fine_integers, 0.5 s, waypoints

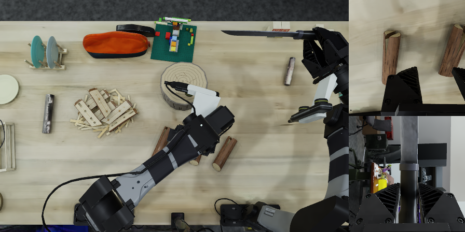R 487 -327 314, 87 50 -2, 2 0 100, 29. L 237 -36 75, 1 5 -100, -25 -97 -6, 61. Camera 177 10 870, 19 0 -98, 1 -100 0
48691,-32687,31436,9375,15931,15806,2851,23747,-3582,7534,-30599,3968,-85,6089

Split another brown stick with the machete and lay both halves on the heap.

48694,-32685,31438,9425,15913,15761,0,22267,-7196,6019,-30840,4950,264,6040
